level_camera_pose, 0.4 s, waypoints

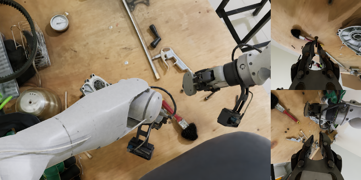R 136 796 221, -77 63 -8, -63 -77 -7, 19. L 59 932 165, 24 97 2, -90 21 38, 4. Camera 1017, 0 97 26, 100 0 0
R534699305423563492437423493019 L515733291524597502410521538004

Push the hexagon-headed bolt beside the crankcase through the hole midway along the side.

R529704303423564492437423494019 L514724296540592504415535538000
